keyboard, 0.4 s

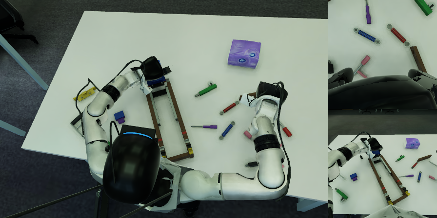R 208 760 378, -28 96 6, 22 0 97, 87, tips -35 33 128, -37 134 123, -56 44 53. L -151 832 575, -5 97 25, 97 -1 25, 76, tips 31 39 122, 35 129 124, 53 40 49. Camera 902, -12 88 45, 99 14 0

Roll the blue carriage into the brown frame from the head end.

R> z6 L> d1 f6 s3 x44
